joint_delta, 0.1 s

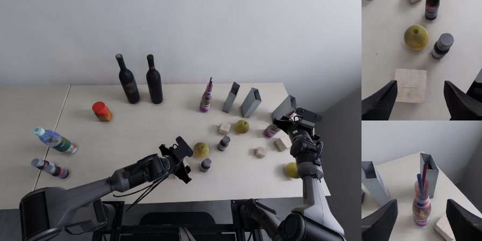R joints -27 72 -44 1 10 -1, 332 -474 250, 75 -38 -53, -45 -89 0, 64. L joints -63 84 -60 8 41 -15, 182 -13 193, 32 -40 -86, -79 -61 -1, 64. Camera -3 9 861, 48 -3 -88, -1 -100 2

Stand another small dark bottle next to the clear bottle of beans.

R500500500500500500501 L478598420437435619501
